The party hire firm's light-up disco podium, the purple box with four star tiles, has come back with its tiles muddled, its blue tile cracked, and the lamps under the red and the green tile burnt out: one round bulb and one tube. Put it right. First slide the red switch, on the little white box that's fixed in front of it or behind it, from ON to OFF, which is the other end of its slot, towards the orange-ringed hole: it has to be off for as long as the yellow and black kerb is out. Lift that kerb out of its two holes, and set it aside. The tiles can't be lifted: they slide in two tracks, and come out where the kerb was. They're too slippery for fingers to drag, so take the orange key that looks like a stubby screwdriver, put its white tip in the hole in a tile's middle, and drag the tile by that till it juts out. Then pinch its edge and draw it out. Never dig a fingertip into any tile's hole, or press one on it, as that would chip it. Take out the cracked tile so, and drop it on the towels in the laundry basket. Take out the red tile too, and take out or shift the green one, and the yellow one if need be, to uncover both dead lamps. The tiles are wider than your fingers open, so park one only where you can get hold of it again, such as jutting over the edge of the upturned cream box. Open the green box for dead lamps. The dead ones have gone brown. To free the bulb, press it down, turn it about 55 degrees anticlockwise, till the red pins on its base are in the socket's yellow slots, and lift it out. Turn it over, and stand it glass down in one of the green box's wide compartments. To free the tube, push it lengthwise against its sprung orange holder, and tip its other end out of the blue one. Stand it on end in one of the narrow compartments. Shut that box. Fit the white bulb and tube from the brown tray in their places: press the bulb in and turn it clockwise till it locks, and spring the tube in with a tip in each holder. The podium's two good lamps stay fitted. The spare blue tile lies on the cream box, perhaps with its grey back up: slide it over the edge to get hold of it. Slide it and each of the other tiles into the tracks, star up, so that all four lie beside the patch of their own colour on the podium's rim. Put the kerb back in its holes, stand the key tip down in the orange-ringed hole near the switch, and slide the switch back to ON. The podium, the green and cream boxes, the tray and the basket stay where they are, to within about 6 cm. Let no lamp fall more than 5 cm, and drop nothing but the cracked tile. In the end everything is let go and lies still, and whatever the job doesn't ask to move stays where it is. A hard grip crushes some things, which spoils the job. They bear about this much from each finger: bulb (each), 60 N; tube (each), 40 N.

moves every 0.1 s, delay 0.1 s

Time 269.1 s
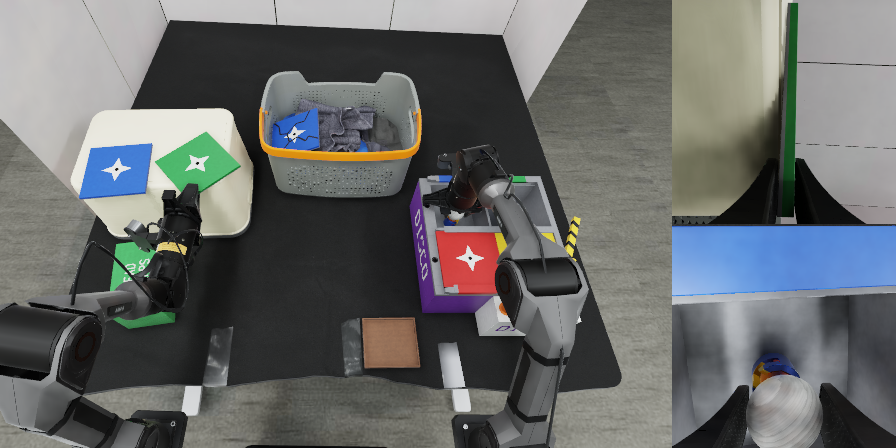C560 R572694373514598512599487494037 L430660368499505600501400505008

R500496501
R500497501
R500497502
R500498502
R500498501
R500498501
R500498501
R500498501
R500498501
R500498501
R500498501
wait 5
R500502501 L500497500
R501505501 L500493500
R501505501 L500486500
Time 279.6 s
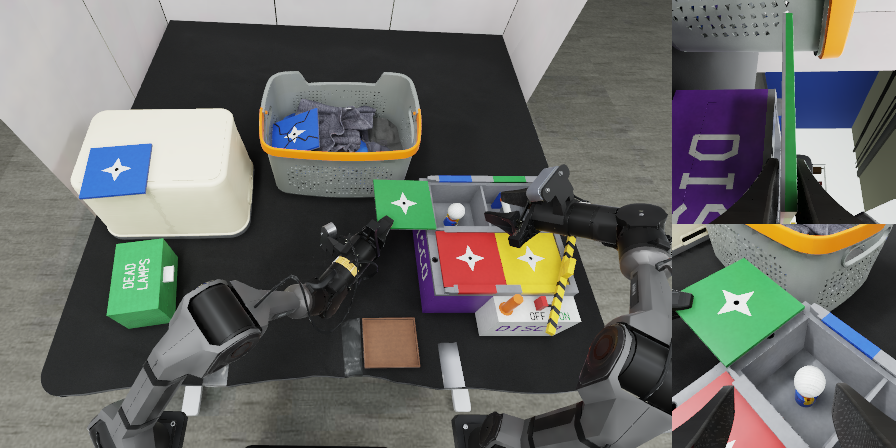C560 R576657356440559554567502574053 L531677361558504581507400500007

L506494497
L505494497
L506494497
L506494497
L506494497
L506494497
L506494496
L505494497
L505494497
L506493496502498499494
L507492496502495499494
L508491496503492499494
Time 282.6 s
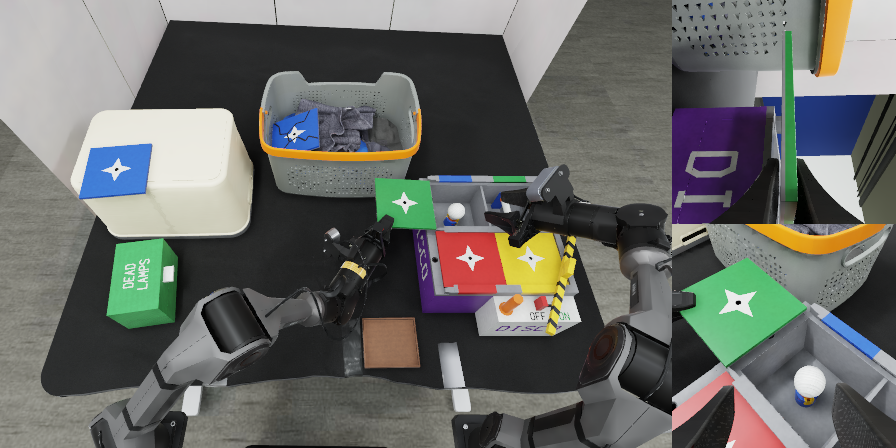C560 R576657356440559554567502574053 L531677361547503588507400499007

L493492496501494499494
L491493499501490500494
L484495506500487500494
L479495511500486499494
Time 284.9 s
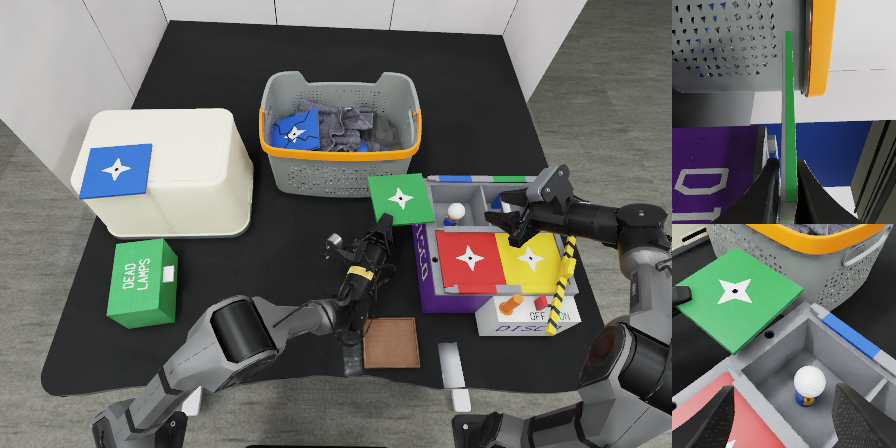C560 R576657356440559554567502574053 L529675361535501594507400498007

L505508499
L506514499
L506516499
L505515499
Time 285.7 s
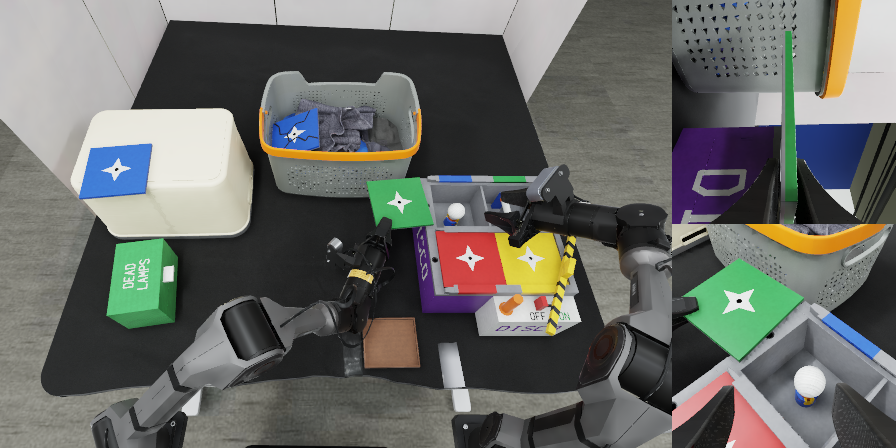C560 R576657356440559554567502574053 L529680362534501594506400499007

L506505490
L506505487
L505505490
L505506494
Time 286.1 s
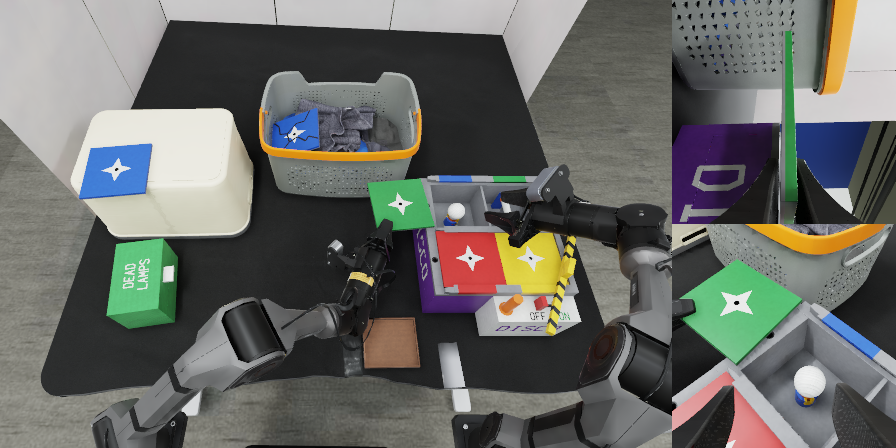C560 R576657356440559554567502574053 L530679360534500594506400498007

L506506500498506501494
L508505504498510501494
L509506505498512501494
L508506507498511501494
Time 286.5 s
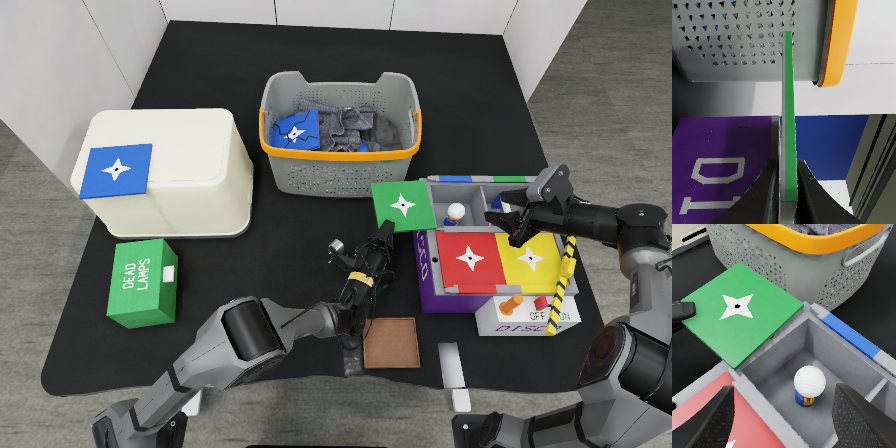C560 R576657356440559554567502574053 L531680361538499592505400497007

L506506503498508502494
L505506500498505502494
L506506498498504502494
L506506498498503502494
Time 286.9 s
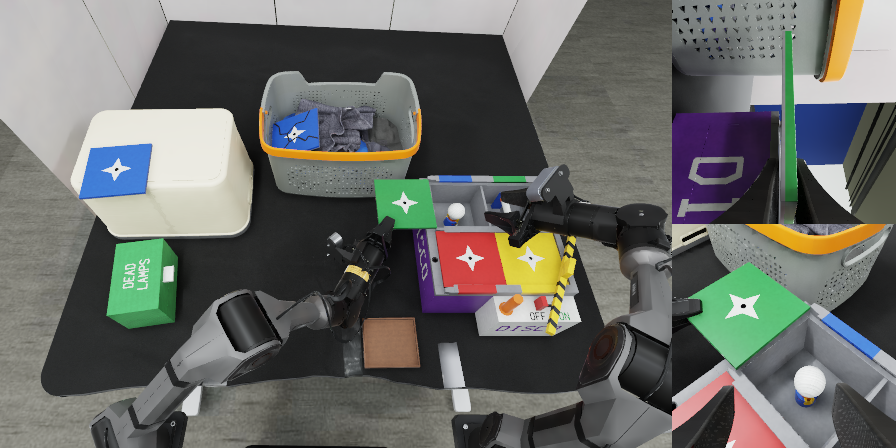C560 R576657356440559554567502574053 L531680362544499590504400497007

L510506498498503502494
L514506499498503501494
L517505500498503501494
L520505502498503500494
L521504502498503500494
L518504501499503501494
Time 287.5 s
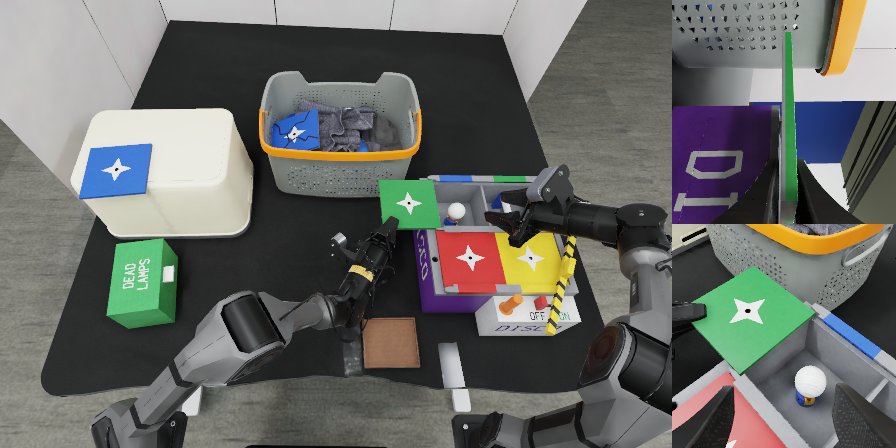C560 R576657356440559554567502574053 L535680363545499590503400498007

L510504500
L506504499
L504504499
L503504499
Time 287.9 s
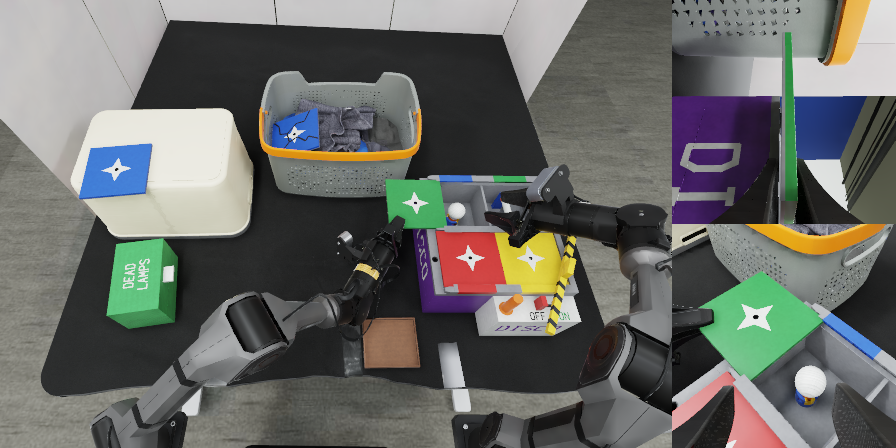C560 R576657356440559554567502574053 L537680363546499589503400498007

L503504499
L503504499
L503503499
L502503500
L502503500
L500503500
L500503500
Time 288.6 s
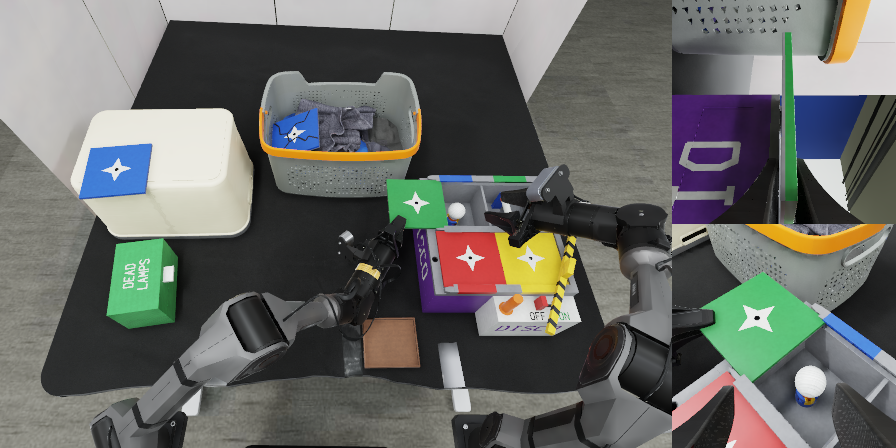C560 R576657356440559554567502574053 L538680363546499589503400498007

L500503500
L500503500
L500503500
L500502500
L500502500
L500502499
L500502500
L500502500
hold
L505501498499500500494
L509501497
L518500498499500498494
L525500498
L523500497
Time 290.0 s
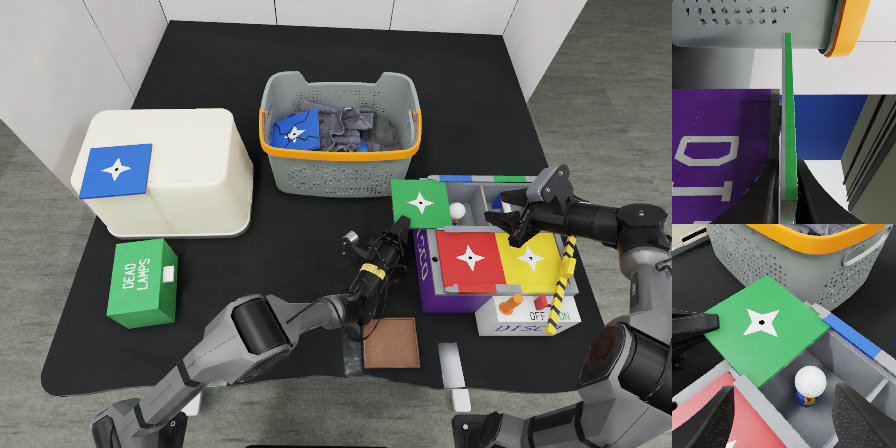C560 R576657356440559554567502574053 L541680363545499589503400498007

L517500497
R496497505497500498468 L510500497
R491494509494500497468 L506500496
R478500513484503495482 L504500496499501498514
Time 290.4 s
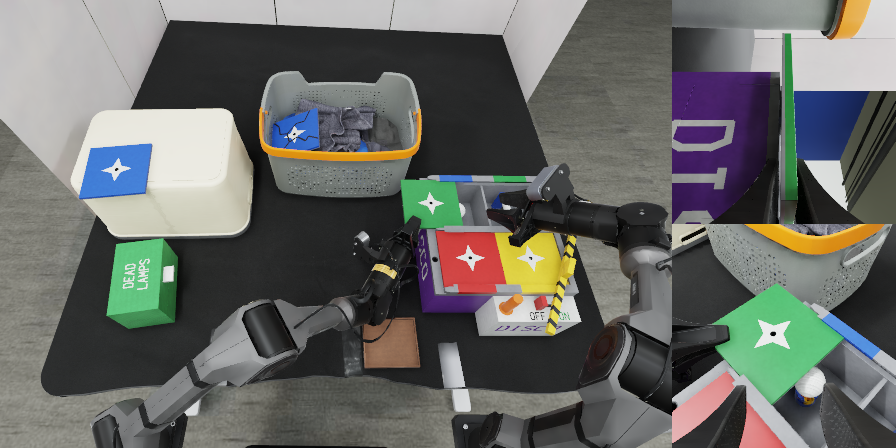C560 R576656357440560553568502574032 L546680363545499589502400498007

R468509515475506494500 L503500496499501498514
R462521516469512492500 L503500496499501498510
R461527517468517490500 L502494497500500495500
R461528517471523487500 L501494498500500495500
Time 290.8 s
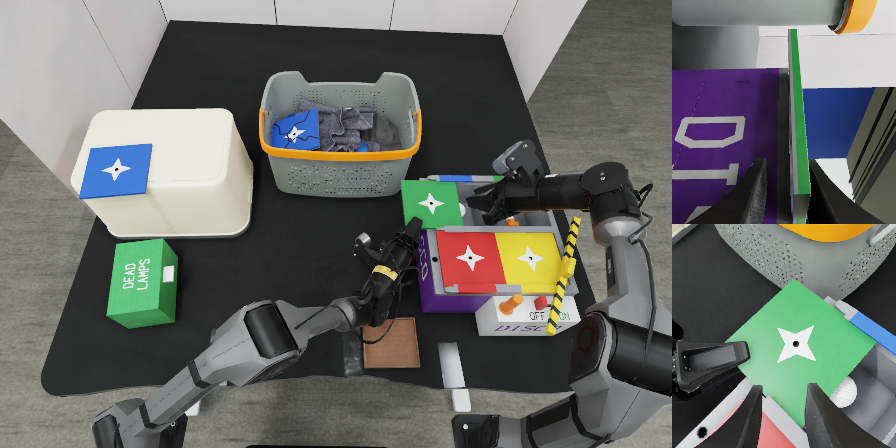C560 R564658360447575538572517568023 L547682362546501589505400498020

R461528518476526485500 L500494499500500496500
R460525519482530484500 L494495495499499497500
R459523519488532484500 L490495490498499499500
R457522517494533485500 L481495479496499502511
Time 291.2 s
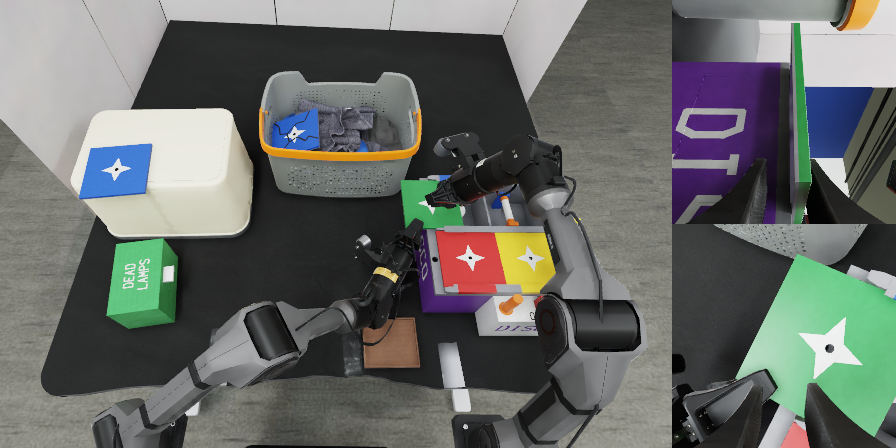C560 R550666364468592524589520540023 L546682361546501589503400500020

R455522515499534485500 L474495471493499504511
R461524511502529488500 L457494479496497510505
R468527507504524490500 L443492490500495516500
R482523506504514493500 L429491503505494524500
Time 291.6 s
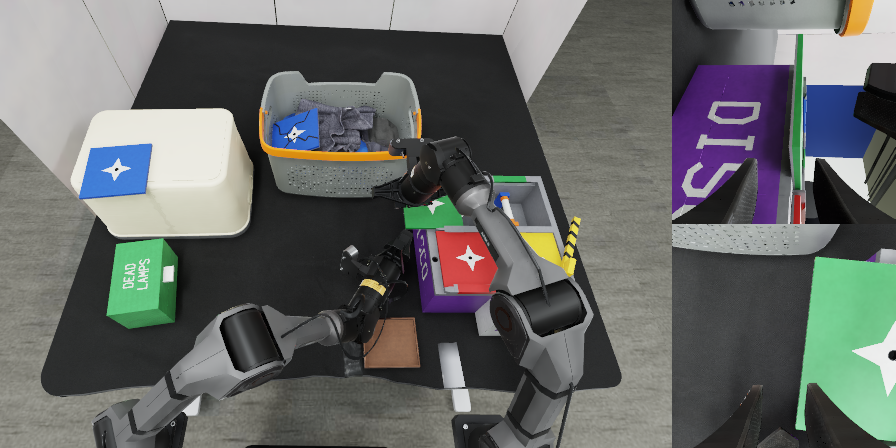C560 R535674367492596525600506507023 L537681353546510588512401506030

R493519507504507496500 L420490513508492530500
R499513507503502498500 L416488516510492533500
R500509507 L417486514511493535500
R500506506 L418485511511494536500
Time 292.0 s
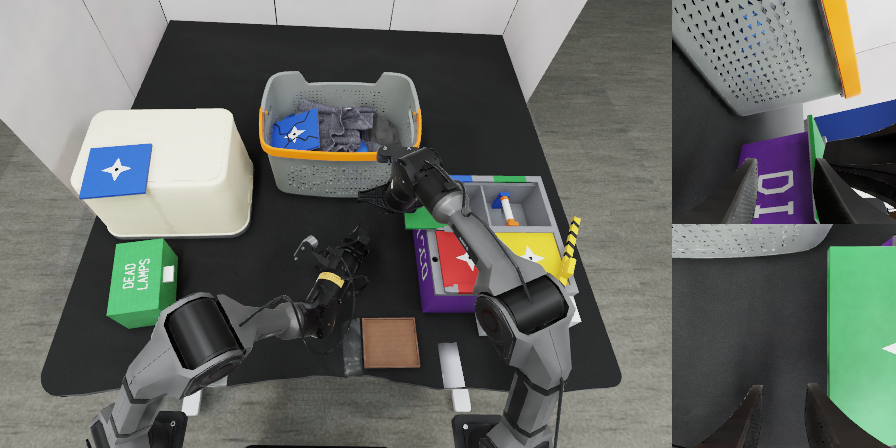C560 R532679367499596528600502498022 L512678356535516592542409500030

R501505506 L418483509511495537500
R501505505 L419482506511495538500
R501505505 L419481504511495539500
R500504504 L420480500511494540500
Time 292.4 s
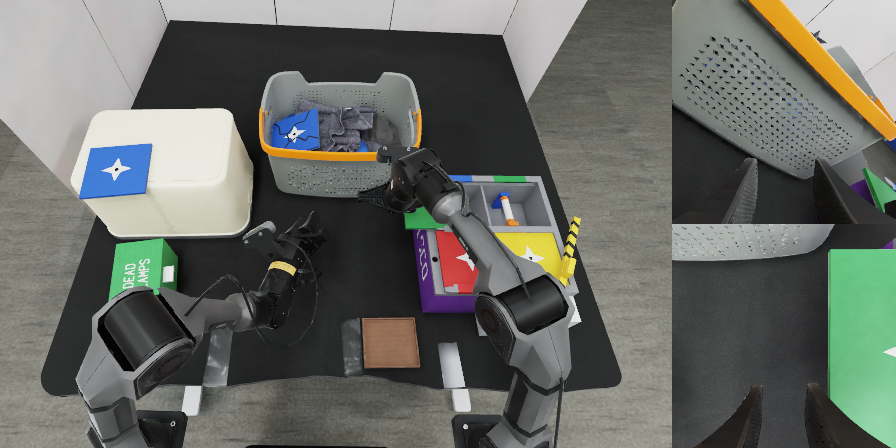C560 R532679368499596529600502498022 L486673360524516596575434493030

R500503503 L420480496510494541500
R500501502 L420479493509493543500
L420477492509493545500
L423478490507492547500
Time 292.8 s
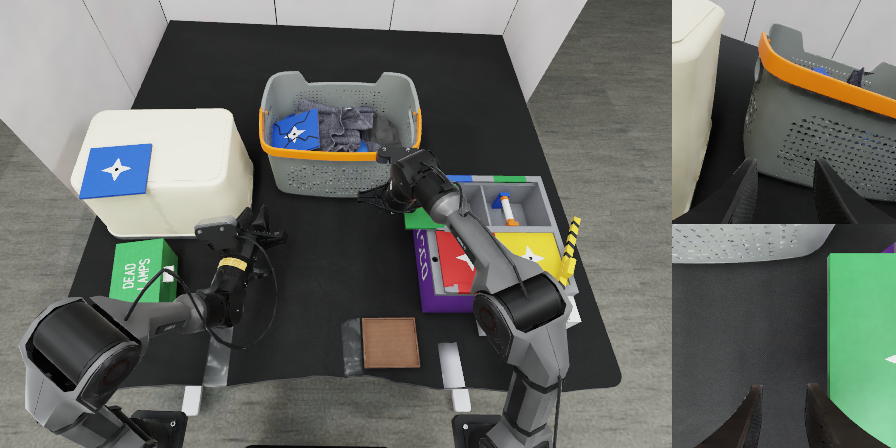C560 R532680368500596529600501498022 L460667360512513599596475492030

L425479489506492548500
L429482487504491548500
L432483485502490548500
L436485485499490549500
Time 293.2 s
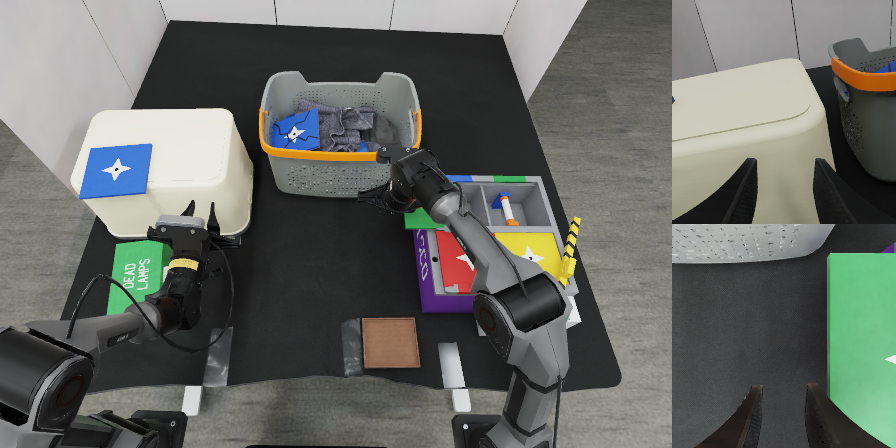C560 R532680368500596529600501498022 L435661358498507600596527500030

L438487486497489548500
L440492488494489548500
L442496488492489547500
L443498490489489546500
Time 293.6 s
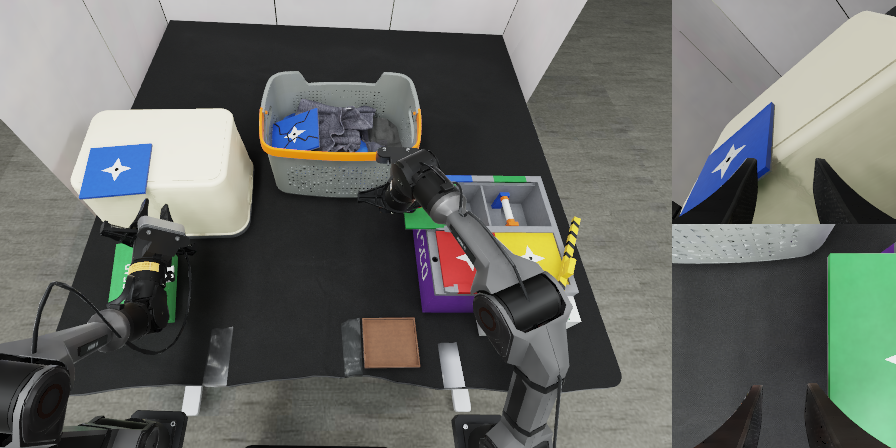C560 R532680368500596529600501498022 L414658356484504599567574508030

L443500492487489546500
L445502498486489542500
L447503504486490539500
L461506506489493527500
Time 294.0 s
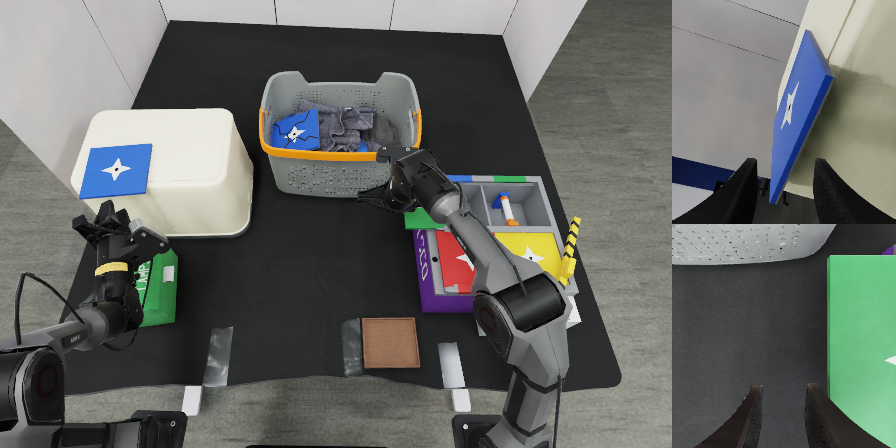C560 R532680369500596529600501498022 L395660355471505596522597501030

L474509505492496517500
L487507502496498508500
L493503501499499503500
L496499500
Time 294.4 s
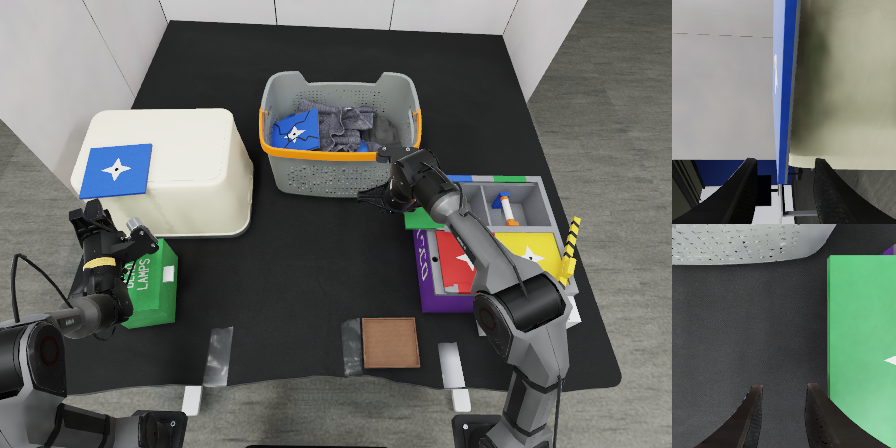C560 R532680369500596529600501498022 L387663356466508594503600493030

L497498500
L497498500
L497498500
L497498500
L498499500
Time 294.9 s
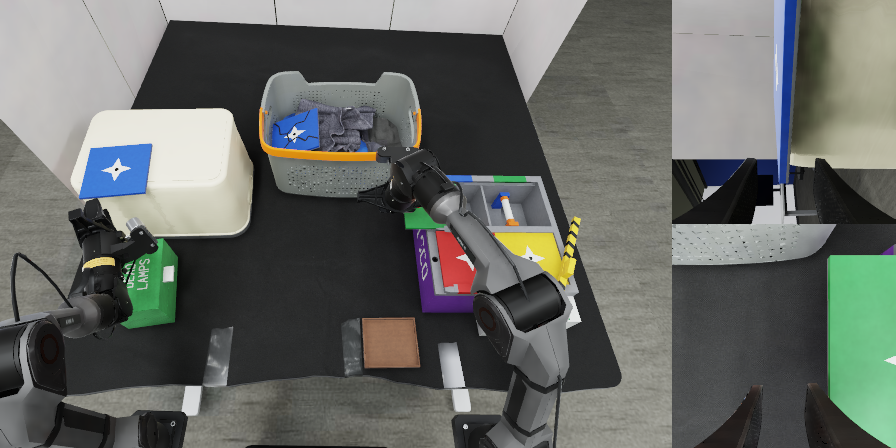C560 R532680369500596529600501498022 L387662357466507594502600493030

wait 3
R502505501
R503509502
R503511501
R503513500
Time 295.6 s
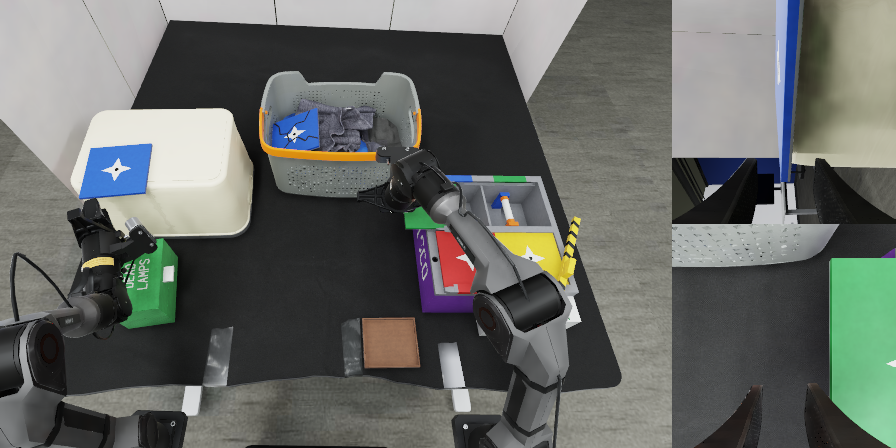C560 R532681369499595530600501498022 L386662357466507594502600494030

R503510499
R502506499
R509504500
R515503500
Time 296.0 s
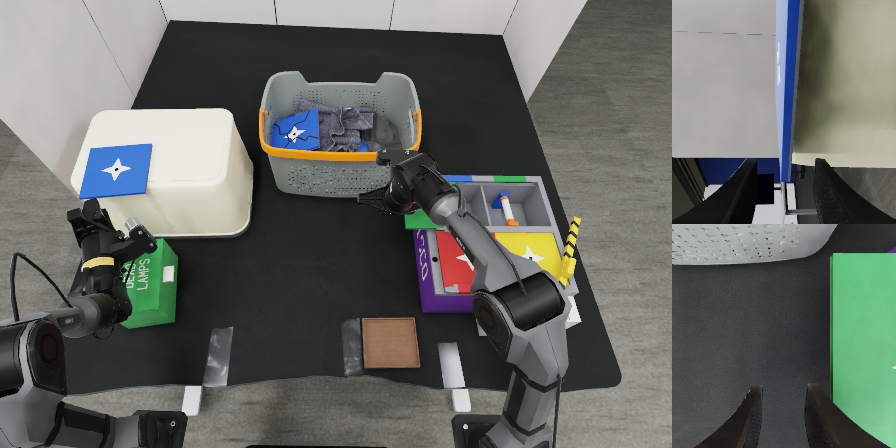C560 R533683369499595530600501498022 L386662357466507594502600494030

R522503500 L498501505
R525500499 L496502509
R525497499 L492502516
R524495499 L490502520
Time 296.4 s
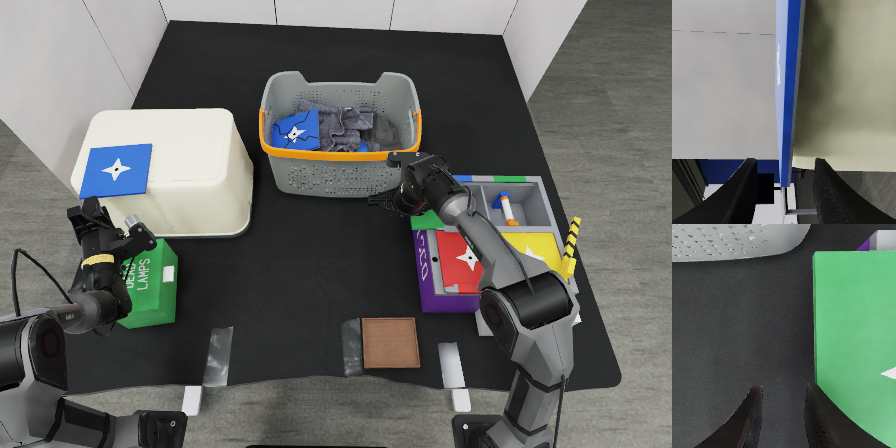C560 R539685369500596529600500498022 L385662359466506594502600494030

R521495499 L491503521
R519495499 L492505519
R517496499 L495505512
R517497498 L497505506
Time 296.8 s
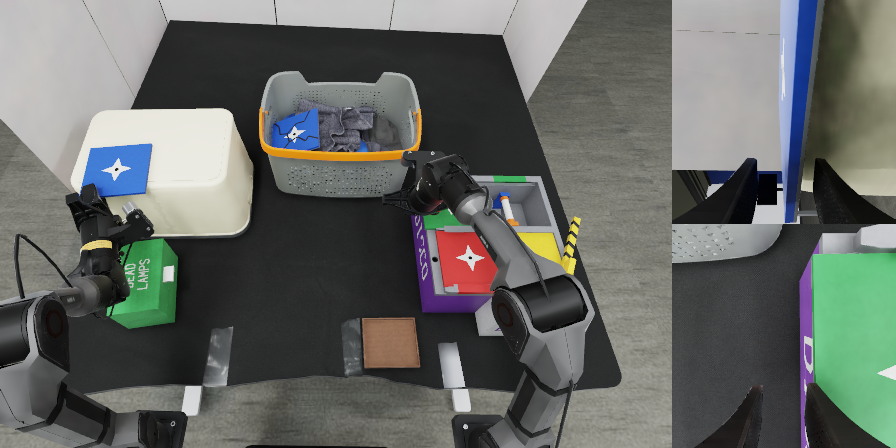C560 R546684370500596529600501498022 L382662366465505594502600496030

R517497498 L500504502
R517498498 L501504501
R517498498 L501504500
R517497498 L501504500
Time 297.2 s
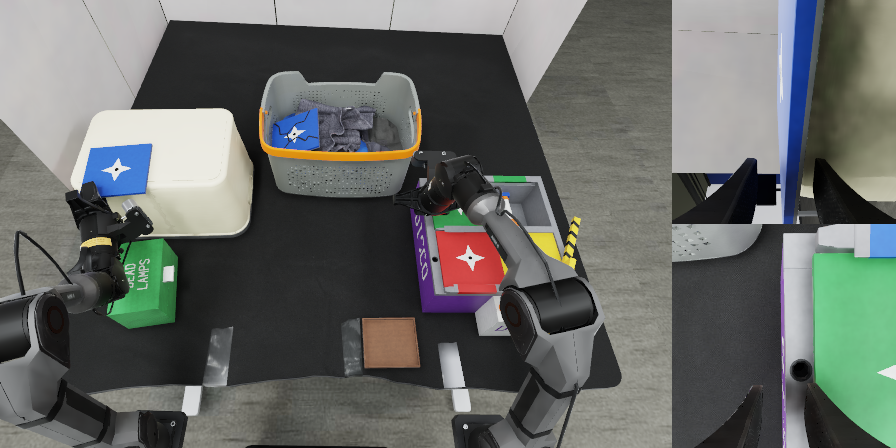C560 R552684370500596529600501498022 L382663366466505594502600495030

R512497498 L501503500498500499470
R507497498 L501502500499500499470
R503497498 L500501500499500500485
R501497498 L501505499498500499494
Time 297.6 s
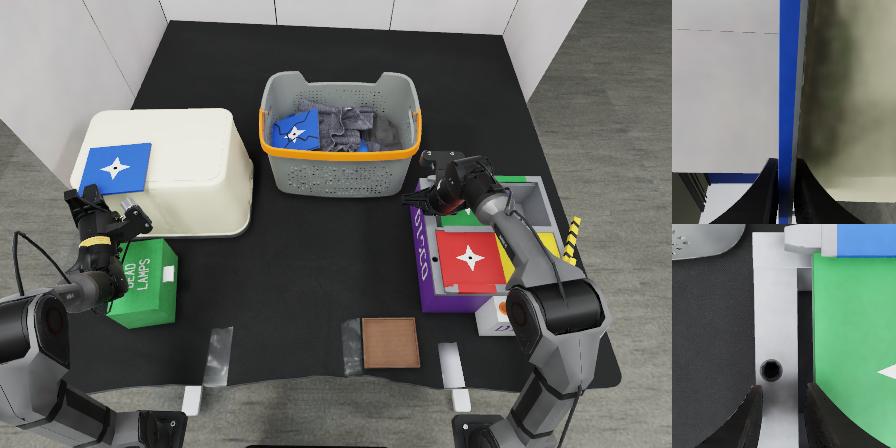C560 R555684370500596529600501498022 L382662367465505594502600496007

R500495498 L501505499498500499494
R499493497 L501505499498500499494
R497489498 L500505499
R496487498 L500505499
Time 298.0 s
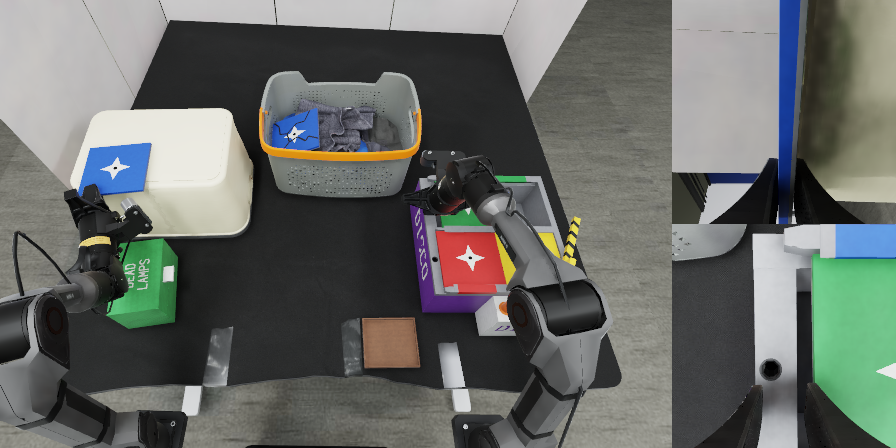C560 R555684369500596529600501498022 L382662367465505594502600496007

R496486497 L500504499
R496486497 L501504499
R496487497 L501504499
R495487497 L500503499
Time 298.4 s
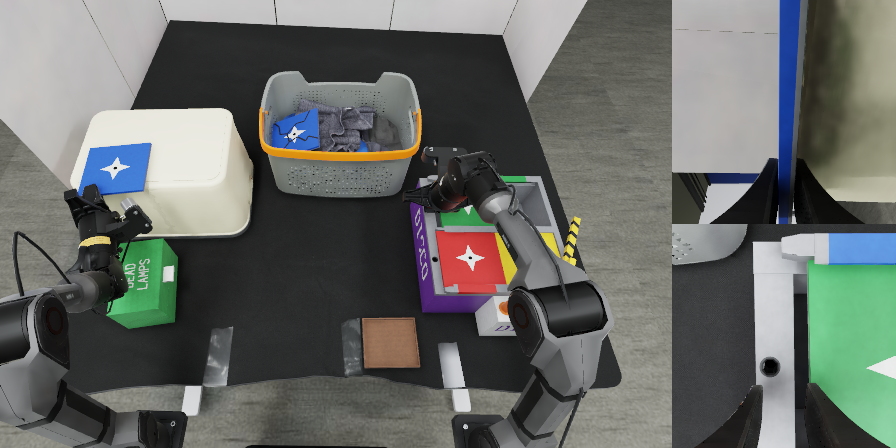C560 R555681370500596529600501498022 L382662367465505594502600496007

R494487497 L500503499
R494488497 L500502499
R495491497 L501502500
R496493497 L500502500
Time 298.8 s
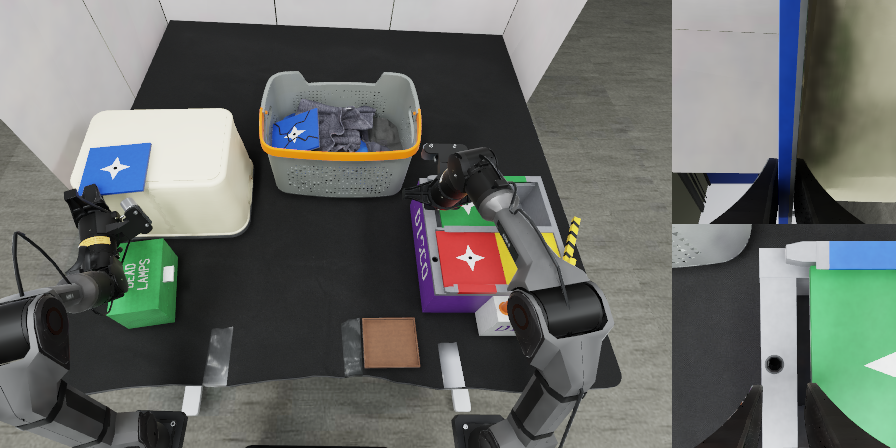C560 R555679370500596529600501498022 L382662367465505594502600495007

R496494497 L500502499
R496494498
R496494498
R497495498
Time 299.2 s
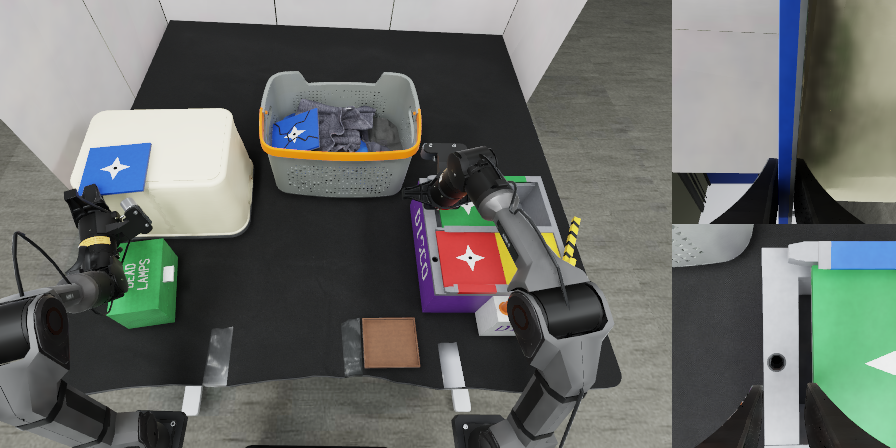C560 R554678369500596529600501498022 L382662367465505594502600495007

R498497498
hold
hold
hold
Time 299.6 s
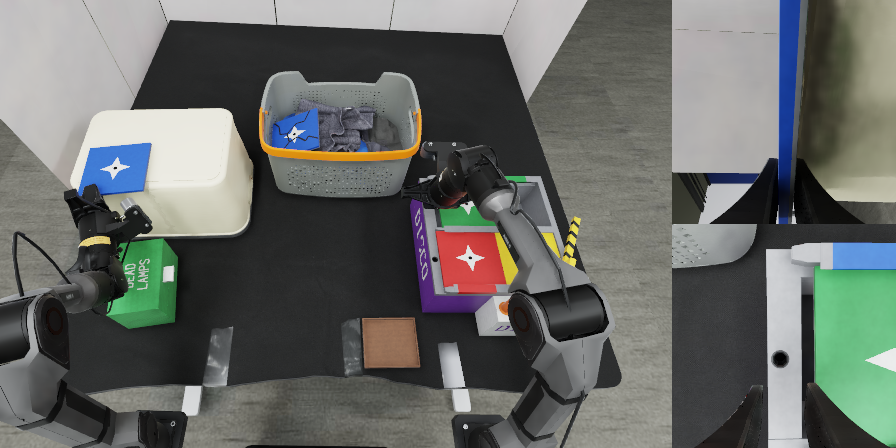C560 R554677369500596529600501498022 L382662367465505594502600495007

hold
R504496500500497501500 L500498500
R509491500500494503500 L500494500
R518486495501484507500 L500487500
R527483491501477510500 L500480500
R530482487505471512500 L501479502502500501494
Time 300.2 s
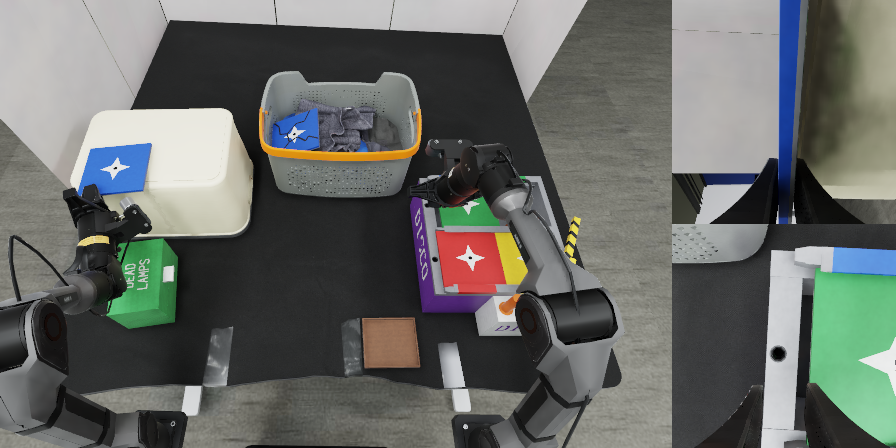C560 R556673368491595529599507508022 L382661366466508594503600493007

R528484483507468513500 L502480505503501502494
R525484482513467514500 L516475515507507502494
R523483481518468514500 L531468524509513502494
R522482483524471513500 L553461530512520502494
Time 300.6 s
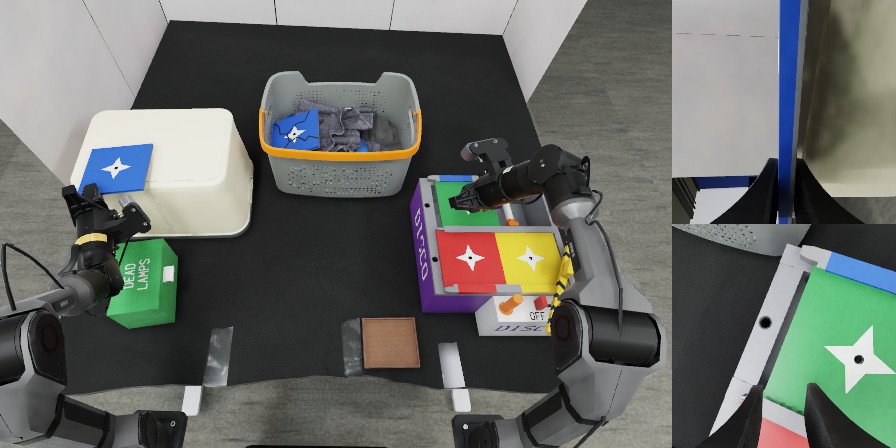C560 R565666363466588532589520541022 L384660367468511594504599490007

R522481484528474512500 L569454532514525502494
R522482486530480510500 L577448527516528502494
R522484487531485508500 L579442521518529501494
R516491491523491506500 L580438514519529500494
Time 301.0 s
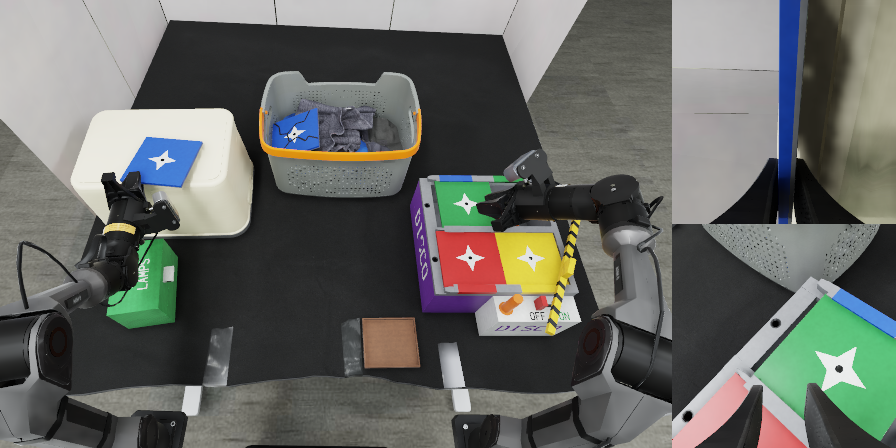C560 R572659358445570546572512568022 L406659373495511599502599489007

R510496494515494504500 L582437509519529499494
R504500497507497503500 L583441502518529499494
R501501497503498502500 L585445498516530498494
R501502498 L586450494514531498494
